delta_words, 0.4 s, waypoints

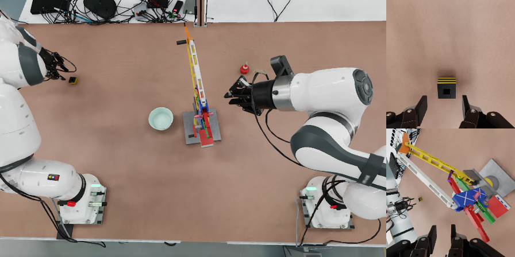R 100 631 358, -60 72 34, 56 69 -45, 26. L -697 990 717, 26 97 -2, 8 0 100, 54. Camera 1060, -2 93 38, 100 3 0

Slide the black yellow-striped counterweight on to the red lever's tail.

R right 0 open 1 L right 7 down 27 tipaway 0 open 1
